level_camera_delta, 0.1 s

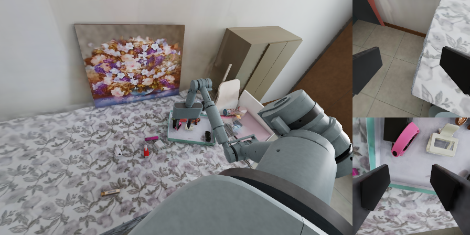R 158 775 640, 0 100 0, 99 0 15, 62. L -609 753 -37, -50 73 47, 68 0 73, 88. Base. Head -48 52. Camera 862, 11 74 67, 99 -15 0

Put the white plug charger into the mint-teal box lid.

R458500467500478500499 L500500500500500500499 B500500500 E500500
